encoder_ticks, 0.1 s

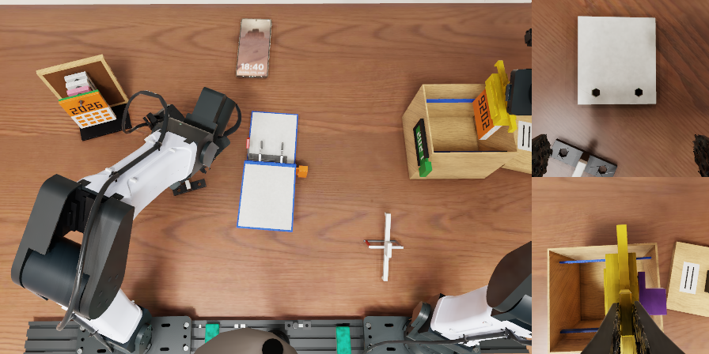R joints -26 94 88 -55 -15 -22, 386 -391 237, 53 1 -85, 0 -100 -1, 8. L joints -24 100 58 -33 -22 -63, 345 175 70, 36 26 -90, 66 -75 5, 92. Camera 3 20 883, 34 0 -94, 0 -100 0
1753,3115,3044,1426,1875,1792,8,1770,3182,2708,1676,1797,1337,92

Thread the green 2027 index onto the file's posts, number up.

1753,3115,3044,1426,1875,1793,0,1774,3211,2703,1683,1737,1351,93
